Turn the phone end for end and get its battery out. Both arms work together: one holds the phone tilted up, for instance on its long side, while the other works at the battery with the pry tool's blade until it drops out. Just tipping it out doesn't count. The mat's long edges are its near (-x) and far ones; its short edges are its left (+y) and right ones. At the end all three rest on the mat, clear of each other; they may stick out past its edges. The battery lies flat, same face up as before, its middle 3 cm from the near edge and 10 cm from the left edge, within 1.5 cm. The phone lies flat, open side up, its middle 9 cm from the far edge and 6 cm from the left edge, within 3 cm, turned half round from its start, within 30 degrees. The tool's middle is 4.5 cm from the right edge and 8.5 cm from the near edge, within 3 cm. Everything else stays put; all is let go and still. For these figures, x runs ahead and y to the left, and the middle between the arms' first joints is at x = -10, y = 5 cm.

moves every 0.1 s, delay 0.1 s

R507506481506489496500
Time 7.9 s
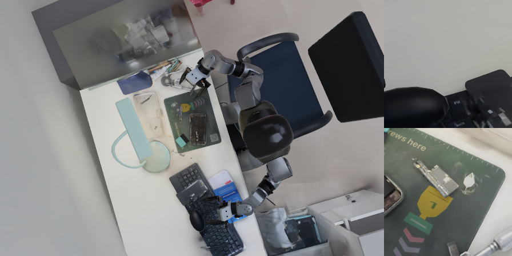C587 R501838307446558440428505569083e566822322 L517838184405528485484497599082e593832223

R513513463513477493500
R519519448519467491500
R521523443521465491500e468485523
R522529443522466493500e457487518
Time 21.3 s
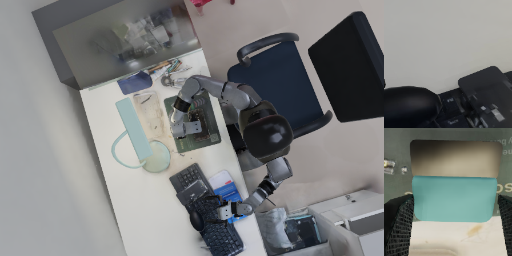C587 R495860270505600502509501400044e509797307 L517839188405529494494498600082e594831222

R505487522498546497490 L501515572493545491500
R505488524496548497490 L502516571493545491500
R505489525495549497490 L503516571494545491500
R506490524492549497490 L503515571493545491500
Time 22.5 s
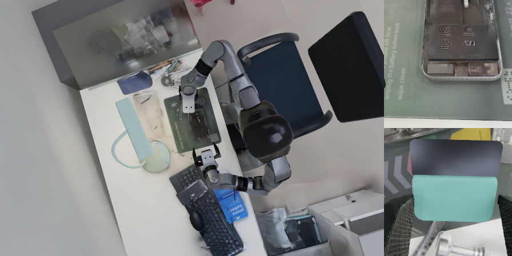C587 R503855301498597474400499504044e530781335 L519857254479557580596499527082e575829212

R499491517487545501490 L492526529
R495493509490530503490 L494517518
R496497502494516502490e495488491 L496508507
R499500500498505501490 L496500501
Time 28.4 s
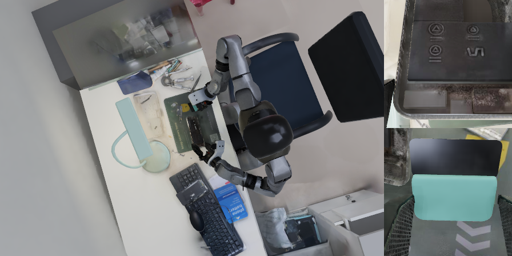C587 R510856293449579466458512590044e540784339 L513856255439550561567574506071e584829210

R512500479490520504490 L495485500494503526490
R509501479493514504490 L496487500494503526490
R507502479495509503490 L496489499493503526490
R504505479498503502490 L497490500496503518490
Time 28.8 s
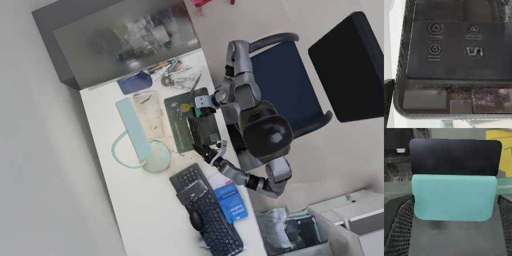C587 R513857287438573472480520596044e549799339 L512854254429538559545589496071e586828209

R503508480 L497491502499502510490
R503505486 L498491503502501505490
R505502493 L497491502502500504490
R505499497 L497491502502500504490
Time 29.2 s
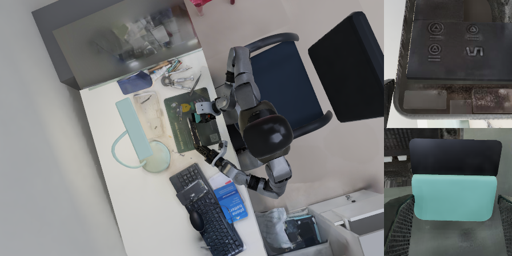C587 R512859282436572473482520596044e550807336 L512854254426534558536593491071e587828208

R504498496 L497490502502500504490
R504498496 L497491502502500503490
R503498496 L498493502
R503497496 L498496501
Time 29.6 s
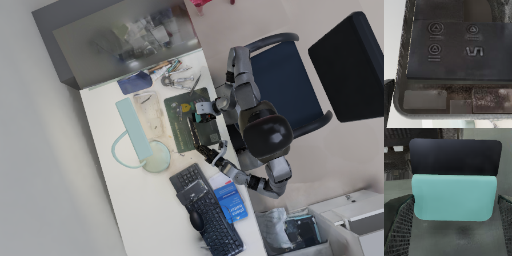C587 R513859282436572473481520596044e550807336 L512853254426532559534594492071e587828209

R502497496 L499497500
R501498498
hold
hold
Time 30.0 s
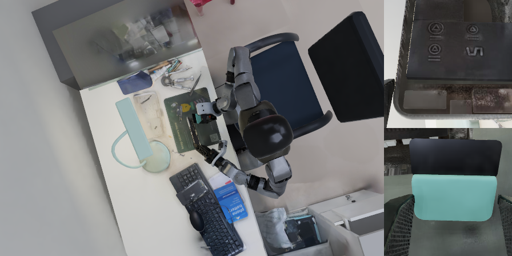C587 R513859281436572472481521596044e550807336 L512852254425531559533594493071e587828209

hold
R505503490499499494490
R509505481499498489490
R514508475499497485490
R516510476500497484490
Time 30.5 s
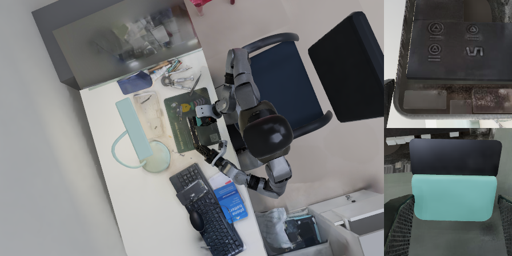C587 R514859277441575470481523595044e548810335 L512852254425531559533594493071e587828209

R508510483500498488490
R500509489500499492490
R494507496501500496490
R491504496
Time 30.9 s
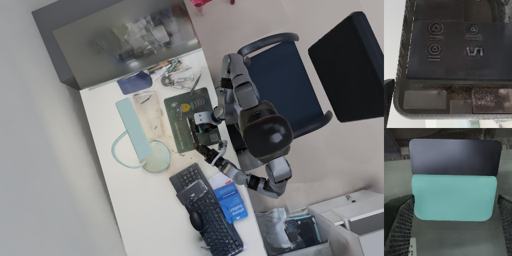C587 R516862270452582467481527595044e545814331 L512852254425531559533594493071e587828209

R492499499
R494495500
R494491502
R494489500
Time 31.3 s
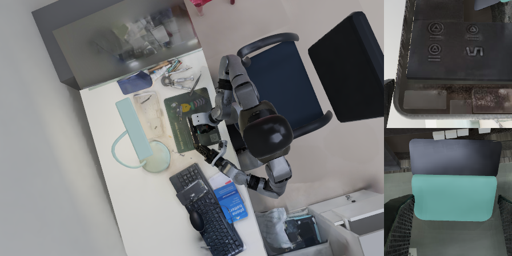C587 R515861270453582468481526595044e543814330 L512852254425531559533594493071e587828209

R494488500
R494488500
R495491500
R496495500
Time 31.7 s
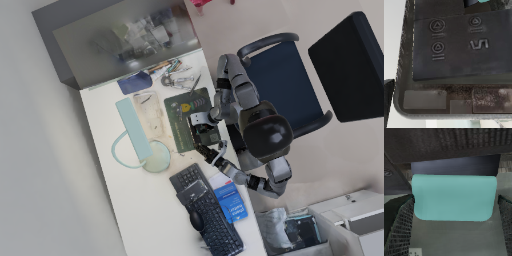C587 R514858270453582468482526595044e541813331 L512852254425531559533594493071e587828209

R496498500
R497498500
R497498500
R497498500
R497499500
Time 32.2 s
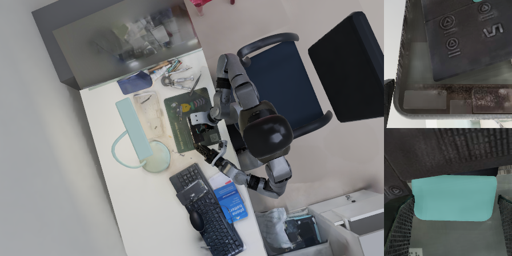C587 R513857270453583468482526595044e541813331 L512852254425531559533594493071e587828209

R497499499
R498499499
hold
hold
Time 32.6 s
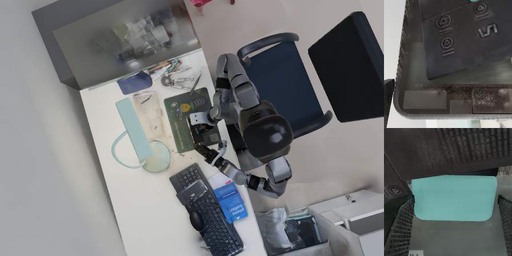C587 R513857270453582468482526595044e540812331 L511852254425531558533594494071e587828209

hold
R504503505505493501490
R508506510509486502490
R513509514512480503490
R517510513513478503490
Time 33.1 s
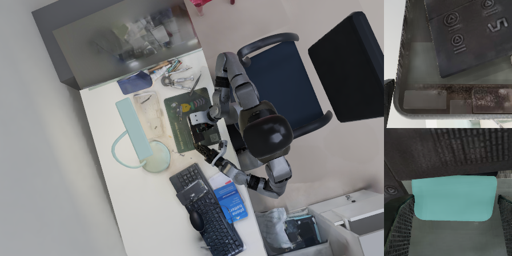C587 R513858272454583470473519594044e539810332 L512852255426530559533594493071e587828209

R517508511514479503490 L496502497503499492490
R515507510515481504490 L494504496506499484490
R512506510518483506490 L492504494508499479490
R510506512521485508490 L492504494509498478490
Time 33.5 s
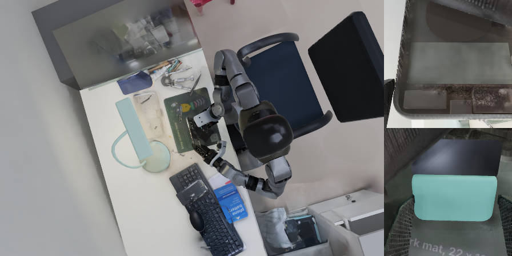C587 R517860276456585472451503587044e537807333 L511852254429537560543590496071e585828208

R510505511521486509490 L492504494509498478490
R510505510520487509490 L492504494509497478490
R508504511519485507490 L494505494509498478490
R507504511519484504490 L495506494509498477490
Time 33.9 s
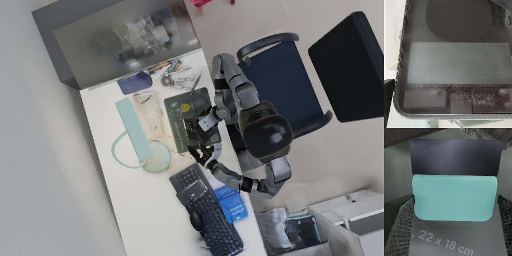C587 R518861279449584484440478577044e535810330 L509854253439547564565576505071e579828208

R504504512518482499490e491499496 L496507494509498477490
R505506511516481494490 L496507494509497477490
R502506512515479491490 L497507495509497477490
R501505513515479490490 L497507495509497477490
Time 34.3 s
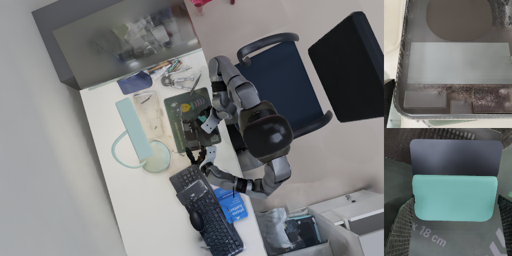C587 R518861281450586489426465557044e531810328 L508856252452556568583555513071e574827208

R502505514515480489490 L498507496509498478490
R503506515514481488490 L499507496509498478490
R499507519512482487490 L501507496509498478490
R496507523511483487490 L502507497509498478490
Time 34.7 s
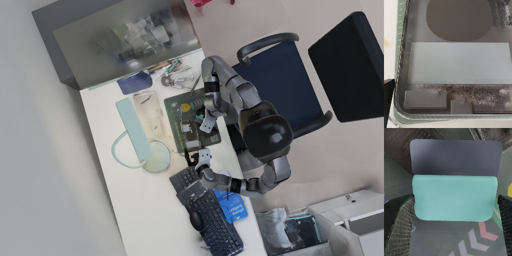C587 R517862284462592491411467532044e525804327 L508859251466559573594530519071e568827209

R490506525509486488490 L502507497509498477490
R487505524507487489490 L502507497509498477490
R485505525506488489490 L501505497506498485490
R485505527506487489490 L500502497503498492490
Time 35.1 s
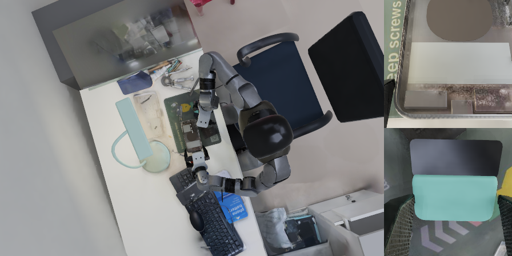C587 R514864292478597494403478513044e522796328 L509862251480559579597504522071e563825211

R485505526506487488490 L499498498
R485505526507488489490 L498497498
R491504519505492493490 L497497499
R496503513504497497490 L497496500
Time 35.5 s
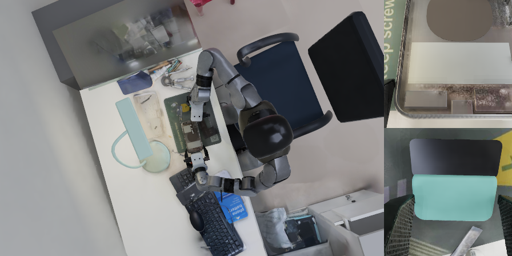C587 R508865298491599496400491498044e522789329 L509863251482559579597498523071e563825211

R499502508 L497497499
R499501506 L499498499
R498501505
R498501505
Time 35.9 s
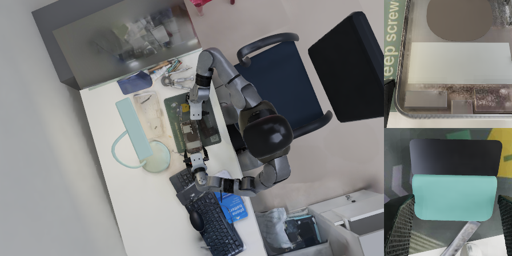C587 R508865300493600497400493495044e522788329 L509862250482558579597499523071e562825211

R498500504
R499500502
hold
hold
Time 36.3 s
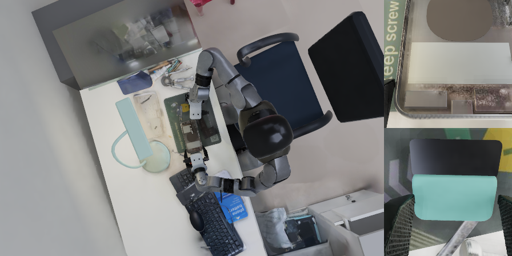C587 R508865301493600499400493496044e521789329 L509862250482558579597499524071e561825211

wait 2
R494504500500498495490 L490500496
R489507500500496490490 L481501492
R489510501500496492490 L485502493
R496511502500498495490 L496504495
